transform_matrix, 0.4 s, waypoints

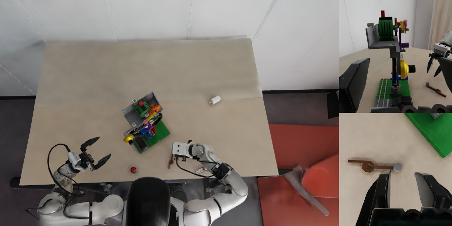R 266 -76 65, 16 56 -81, 99 -5 16, 28. L 227 211 241, 62 -77 13, -78 -63 -1, 78. Camera 26 -43 1092, 38 1 -92, 4 -100 1
right matrix: -0.046 0.987 0.157 0.266 0.824 -0.052 0.565 -0.076 0.565 0.155 -0.810 0.065; gripper: 0.028
left matrix: -0.090 -0.780 0.619 0.227 0.098 -0.626 -0.774 0.211 0.991 -0.009 0.133 0.241; gripper: 0.078

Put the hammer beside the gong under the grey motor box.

right matrix: 0.092 0.994 0.054 0.269 0.861 -0.107 0.498 -0.078 0.501 0.001 -0.866 0.051; gripper: 0.029
left matrix: -0.089 -0.780 0.619 0.227 0.099 -0.625 -0.774 0.212 0.991 -0.008 0.133 0.241; gripper: 0.079
